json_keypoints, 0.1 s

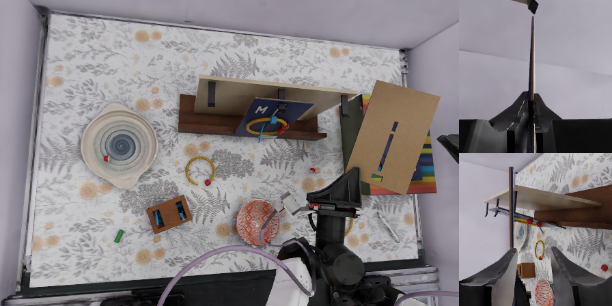R 408 -336 286, 76 61 -23, 10 -45 -89, 29. L 339 -138 227, 99 -5 11, -9 34 94, 4. Camera 315 218 702, 12 -19 -97, -1 -98 19
{"right": {"points": [317.5, -409.6, 313.2, 405.9, -324.9, 307.9, 410.9, -347.4, 264.1]}, "left": {"points": [219.6, -131.8, 213.9, 337.6, -134.3, 238.6, 339.7, -142.4, 216.2]}}

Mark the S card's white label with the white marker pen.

{"right": {"points": [288.0, -406.6, 292.1, 372.3, -319.5, 273.5, 378.4, -348.6, 232.9]}, "left": {"points": [206.1, -128.2, 218.1, 323.8, -136.8, 241.9, 325.8, -140.8, 222.4]}}
